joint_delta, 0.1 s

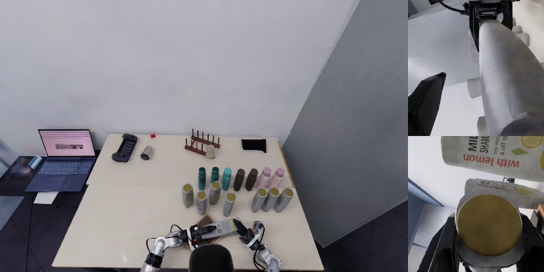R joints -4 -11 -26 -4 94 65 22, 272 -121 118, 72 65 23, 25 7 -97, 38. L joints -22 33 -13 -8 70 -55 6, 242 -20 134, 23 -97 1, 28 6 -96, 75. Camera -43 44 1009, 69 -4 -72, -4 -100 2

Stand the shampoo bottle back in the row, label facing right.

R495500498503501499510477 L500501497505508496496502
